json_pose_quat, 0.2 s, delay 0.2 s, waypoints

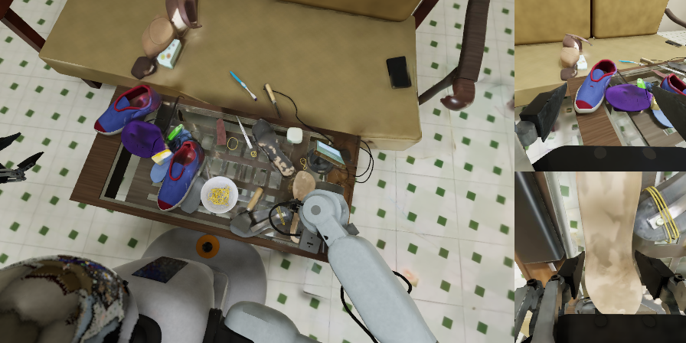R 309 -310 152, 12 -1 -99, 5 100 -1, 57. L 294 456 330, 89 -36 -29, -36 -93 4, 92. Camera 201 -183 945, 24 5 -97, 23 -97 0
{"right": {"position": [0.309, -0.310, 0.152], "rotation": [0.061, 0.027, 0.998, -0.005], "gripper": 0.057}, "left": {"position": [0.294, 0.456, 0.330], "rotation": [0.126, 0.792, -0.137, 0.582], "gripper": 0.092}}

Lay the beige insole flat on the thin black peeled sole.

{"right": {"position": [0.367, -0.241, 0.183], "rotation": [0.118, -0.148, 0.982, -0.011], "gripper": 0.017}}
